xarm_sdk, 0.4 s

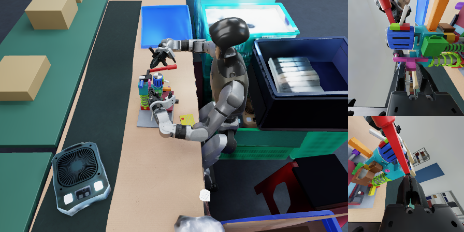R 322 -131 220, 46 88 -9, 48 -16 86, 0. L 326 -7 187, 29 -96 -1, 0 1 -100, 19. Camera 260 737 948, -3 -61 -79, -100 5 0
right.set_servo_cartesian([321.6, -130.5, 220.0, 96.1, -30.1, 149.2])
right.set_gripper_position(0)
left.set_servo_cartesian([326.4, -6.6, 187.0, -90.6, 0.4, -163.0])
left.set_gripper_position(201)

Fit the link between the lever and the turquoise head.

right.set_servo_cartesian([320.8, -123.7, 220.1, 96.0, -29.9, 149.4])
left.set_servo_cartesian([326.5, -6.4, 187.0, -90.6, 0.3, -163.0])
left.set_gripper_position(0)
